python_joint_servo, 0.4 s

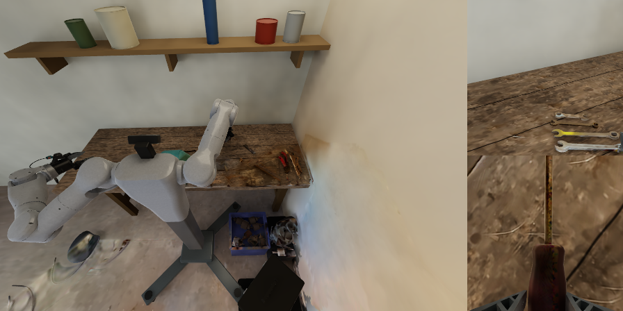R joints -155 70 99 -60 57 -38 57, 488 -270 82, -11 15 -98, 81 59 0, 19. L joints 156 -46 -160 -91 -59 4 -72, 248 505 215, 84 -47 -26, -48 -88 3, 83. Camera -399 -332 942, 65 0 -76, -1 -100 -2
right.servo_j([-2.703, 1.218, 1.733, -1.042, 0.994, -0.666, 0.988])
right.gripper.move(0.019)
left.servo_j([2.718, -0.810, -2.796, -1.582, -1.034, 0.067, -1.260])
left.gripper.move(0.083)

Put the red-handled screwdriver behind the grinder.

right.servo_j([-2.648, 1.212, 1.734, -1.058, 1.014, -0.670, 1.032])
right.gripper.move(0.000)
